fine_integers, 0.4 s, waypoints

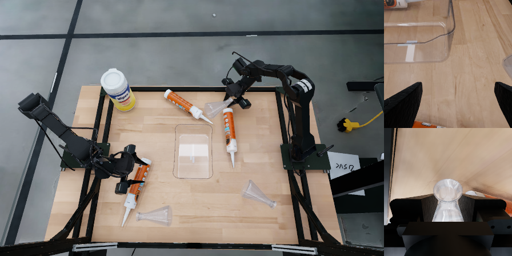R 276 -163 23, -33 54 -77, -86 -51 1, 32. L -105 208 139, -8 -80 -60, -100 7 3, 64. Camera -290 1 1029, 39 1 -92, 0 -100 -1
27577,-16318,2253,-23332,13333,8399,3182,-10499,20756,13933,15996,-16938,7676,6446

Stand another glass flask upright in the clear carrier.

27625,-16287,2253,-23280,13455,8297,0,-14499,20741,11933,17159,-17892,6607,6410
